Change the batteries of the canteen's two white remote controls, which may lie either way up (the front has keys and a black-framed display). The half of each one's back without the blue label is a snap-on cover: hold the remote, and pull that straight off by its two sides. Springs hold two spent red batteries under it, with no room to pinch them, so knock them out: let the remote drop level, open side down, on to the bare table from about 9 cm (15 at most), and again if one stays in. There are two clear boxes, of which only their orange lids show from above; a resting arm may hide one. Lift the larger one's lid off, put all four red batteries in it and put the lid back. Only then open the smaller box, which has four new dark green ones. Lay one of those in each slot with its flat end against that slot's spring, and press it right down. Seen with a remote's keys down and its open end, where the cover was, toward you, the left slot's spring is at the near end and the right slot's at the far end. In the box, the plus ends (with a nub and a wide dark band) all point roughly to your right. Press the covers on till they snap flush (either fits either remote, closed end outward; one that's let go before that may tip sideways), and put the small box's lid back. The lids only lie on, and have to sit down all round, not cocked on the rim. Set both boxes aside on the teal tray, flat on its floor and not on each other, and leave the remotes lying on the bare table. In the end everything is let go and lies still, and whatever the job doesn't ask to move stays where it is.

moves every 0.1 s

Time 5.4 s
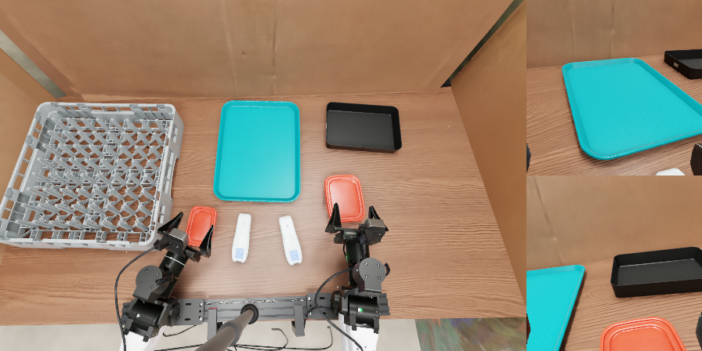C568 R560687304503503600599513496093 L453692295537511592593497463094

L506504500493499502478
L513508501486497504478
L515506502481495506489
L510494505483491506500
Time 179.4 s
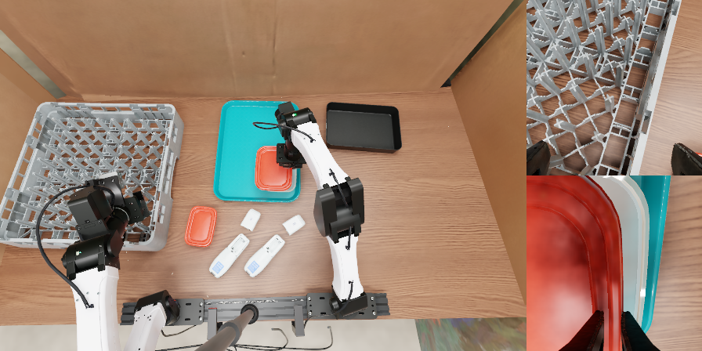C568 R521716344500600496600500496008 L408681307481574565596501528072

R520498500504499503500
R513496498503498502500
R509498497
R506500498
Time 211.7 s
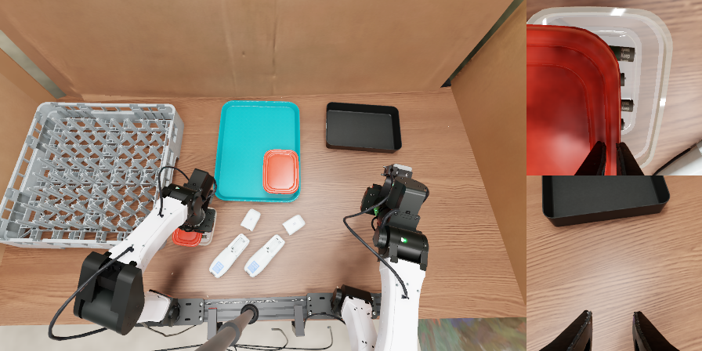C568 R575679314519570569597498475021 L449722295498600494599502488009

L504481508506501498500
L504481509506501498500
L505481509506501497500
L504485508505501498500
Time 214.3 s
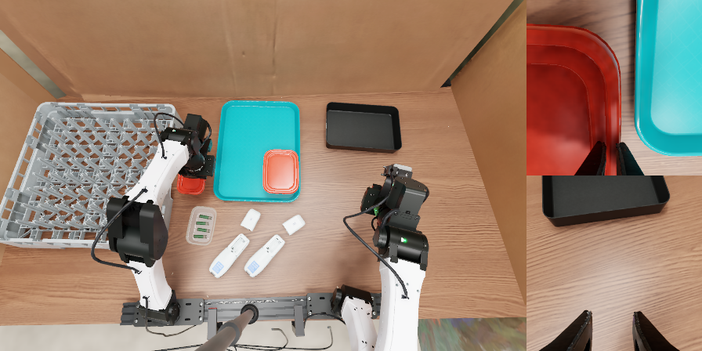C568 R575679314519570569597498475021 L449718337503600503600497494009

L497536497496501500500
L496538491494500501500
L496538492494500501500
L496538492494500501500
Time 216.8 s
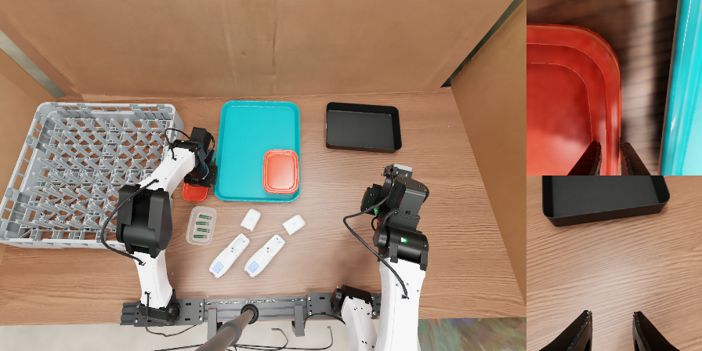C568 R575679314519570569597498475021 L448735335502600498600497494014

L500500500500500500508
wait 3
L500490506503500500500
L501481513506500499500
L501470512506500499500
L501460511506500499500
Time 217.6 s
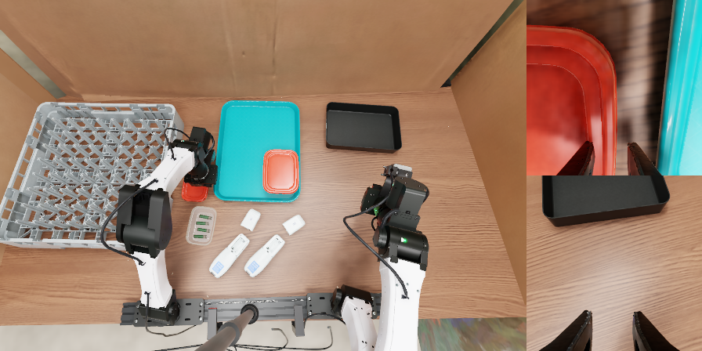C568 R575679314519570569597498475021 L448734335503600498600497494022

L504452508507506499500
L506448504508511499500
L506453500508518499500
L507460496508522499500
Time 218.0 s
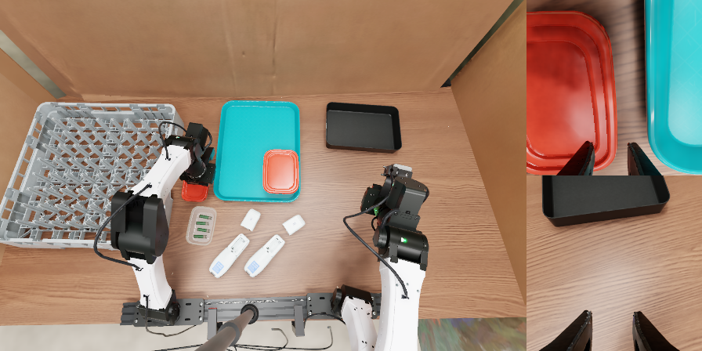C568 R575679314519570569597498475021 L448725334503600499599496484022

L506469491507525499500
L505476483504527500500
L505481480503528500500
L506482479503529500500
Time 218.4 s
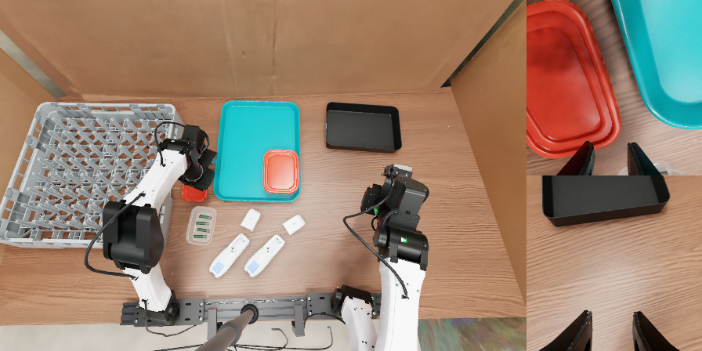C568 R575679314519570569597498475021 L447722329503600499592497462022

L507482479503530500500
L508481479503530500500
L509481479503531500500
L509482479503531500500
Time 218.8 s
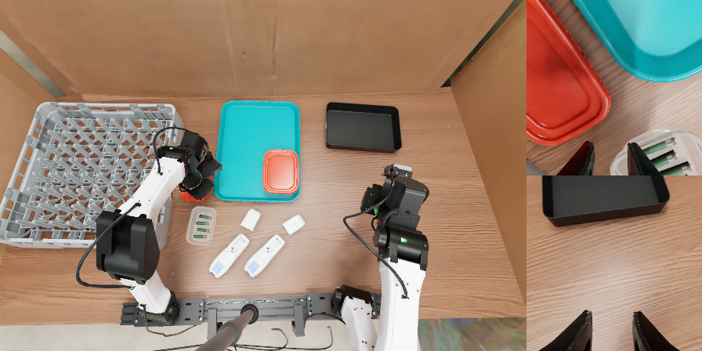C568 R575679314519570569597498475021 L448720322503600498579496438022

L508483479503530500500
L507483478503530501500
L506484477503530501500
L506484477503530501500
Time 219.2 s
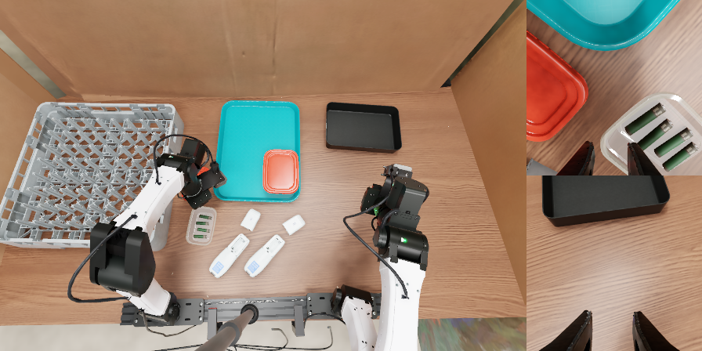C568 R575679314519570569597498475021 L448718316503600498559497419022

L506484478503530501500
L506485478502530501500
L505485477502530501500
L505486477502530501500
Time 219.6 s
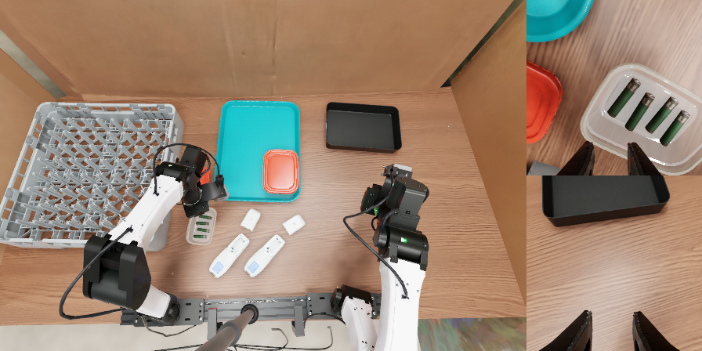C568 R575679314519570569597498475021 L449716309501600497535497406022

L505486477502530500500
L505486478502530500500
L505489479502529500500
L505491480502528501500
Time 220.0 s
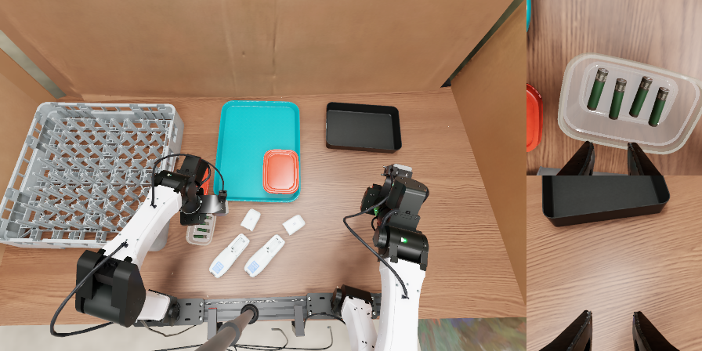C568 R575679314519570569597498475021 L449715303500600497512497401022

L505498482502524501500
L504502486502519500500
L504501490502513500500
L505500497503509499500
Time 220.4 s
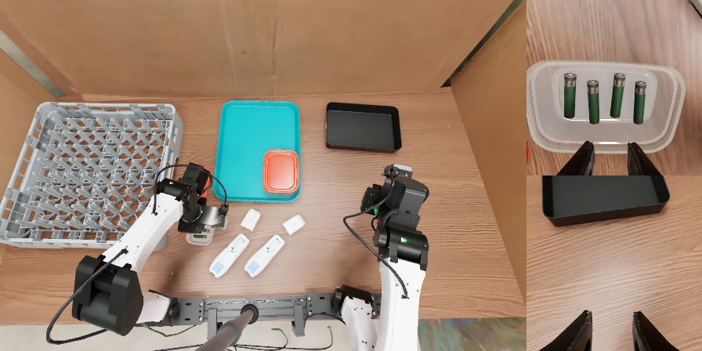C568 R575679314519570569597498475021 L449718297499600495493495400022

L506500500504506499500
L505501500504504499500
L505501499503504499500
L505501499502503499500
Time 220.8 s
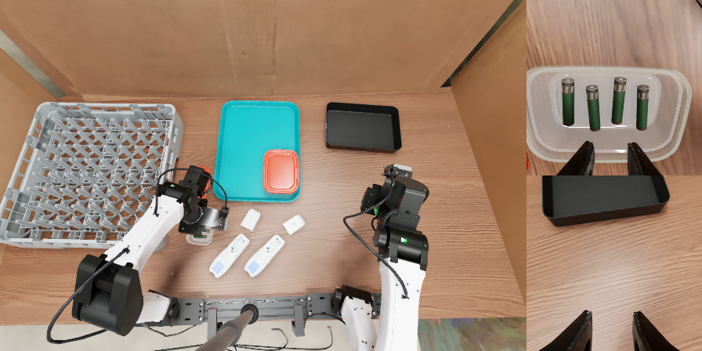C568 R575679314519570569597498475021 L449720297499600496490496401022

L505501500502503500500
L505501499502503500500
L505499499502503500500
L505498499
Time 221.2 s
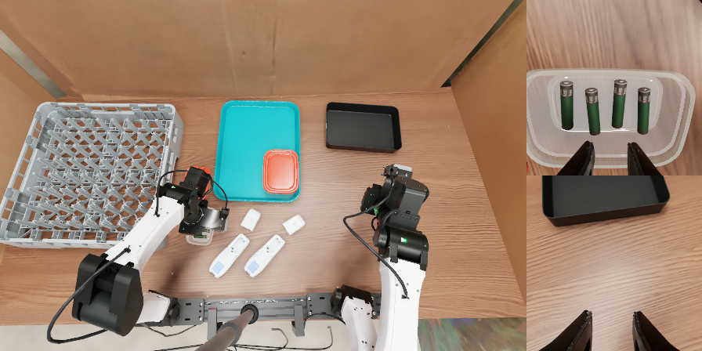C568 R575679314519570569597498475021 L449721297499600496489496401022

L505497500
L506497500
L506496499
L504496500
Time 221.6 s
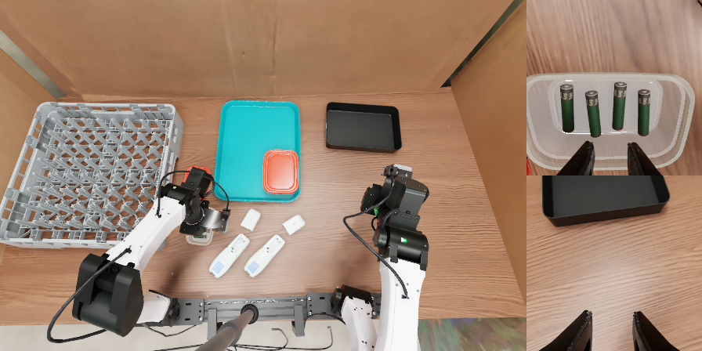C568 R575679314519570569597498475021 L449721297498600497488497401022

L502496501
L501497501
L501497501
L501498501
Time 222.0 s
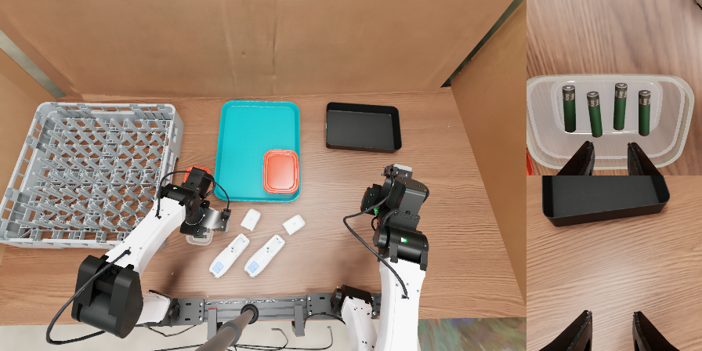C568 R575679314519570569597498475021 L450721297498600498487498401022

hold
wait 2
L498504489500496500500
L496508481500494500500
L495509478499493500500
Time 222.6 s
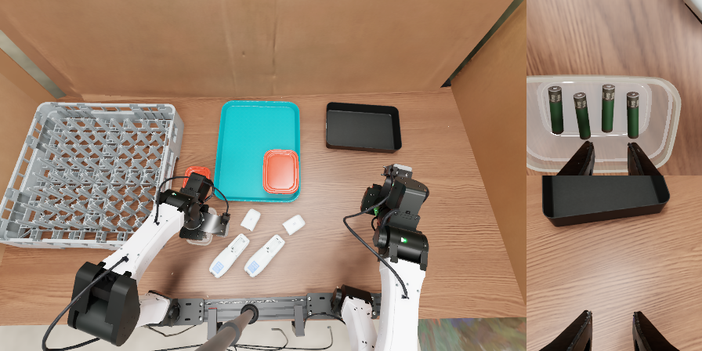C568 R575679314519570569597498475021 L449722294499600498488498401022

L496513485500494500500
L498515490500494500500
L498516491499495500500
L498510493498496500500
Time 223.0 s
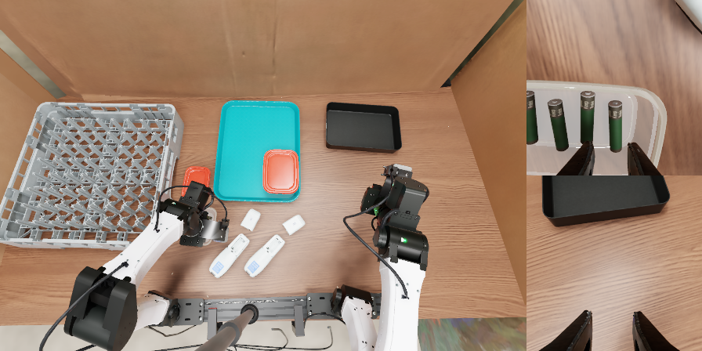C568 R575679314519570569597498475021 L449726290499600499492499400022

L499509496498497500500
L499509498
L499511497
L499513496498498501500
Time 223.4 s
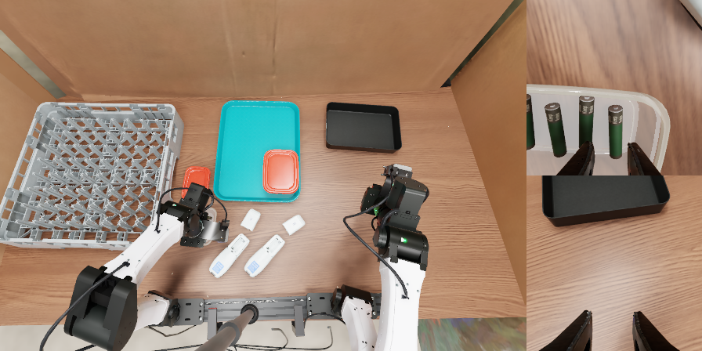C568 R575679314519570569597498475021 L449728290500600501493501400022

L499514496497498501500
L498514495497498501500
L498512495496498501500
L498510495496498501500
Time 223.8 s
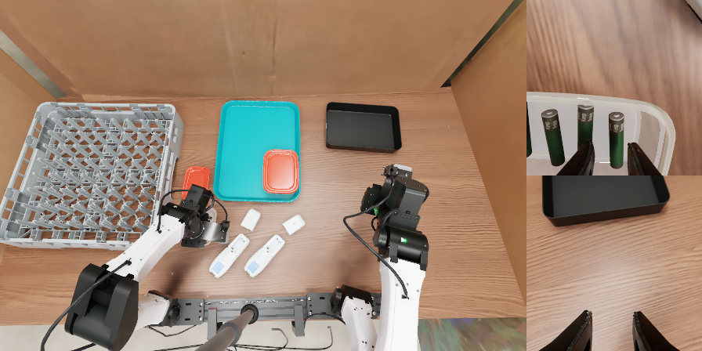C568 R575679314519570569597498475021 L449729290500600501493501400022

L498508496496498501500
L498507496496498501500
L498507496496498501500
L498507496497498501500
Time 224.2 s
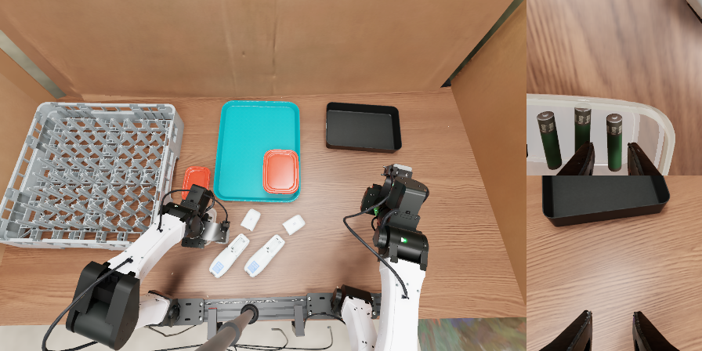C568 R575679314519570569597498475021 L449730290499600500493500400022

L499505497498498501500
L499503498
L499502499
hold
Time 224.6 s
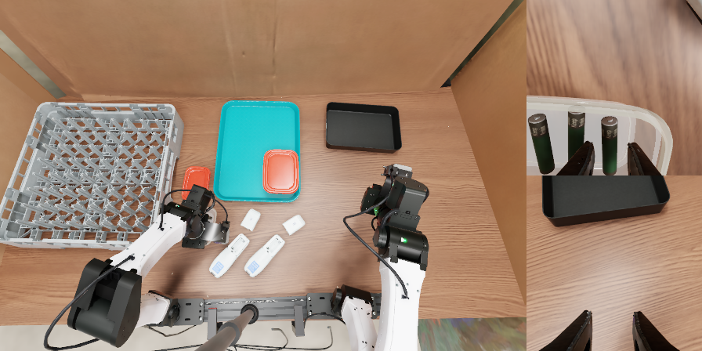C568 R575679314519570569597498475021 L448731289499600499494499400022

hold
L500504500
L500506500
L499508499
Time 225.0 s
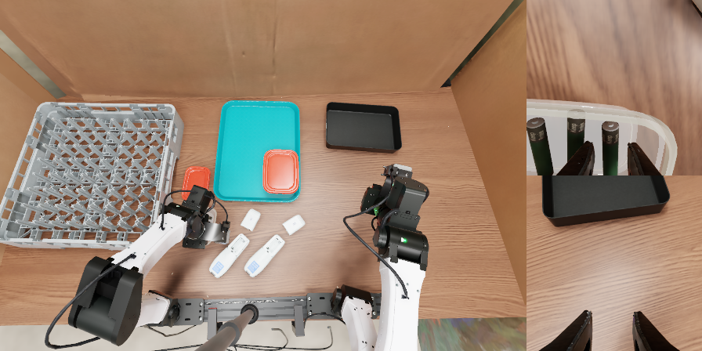C568 R575679314519570569597498475021 L449733290499600499495499400022

L500508499
L500508499
L500505499
L500502499
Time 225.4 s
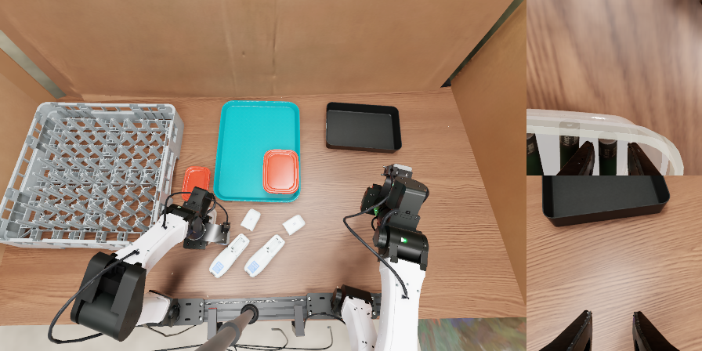C568 R575679314519570569597498475021 L448735289499600499495498400022

hold
hold
L500500500500500500478
L500500500500500500478
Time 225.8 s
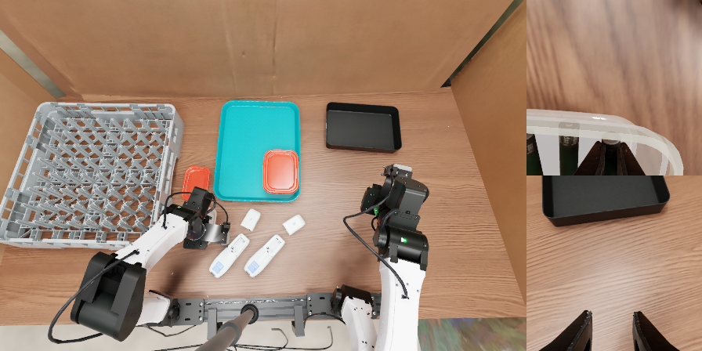C568 R575679314519570569597498475021 L448735289499600498495498400010

L500500500500500500491
L500500500500500500492
L500500500500500500492
L503493507502500499492
L505486513505500498492
L505480513505500498492
L505474513505500498492
L508461512506497497492
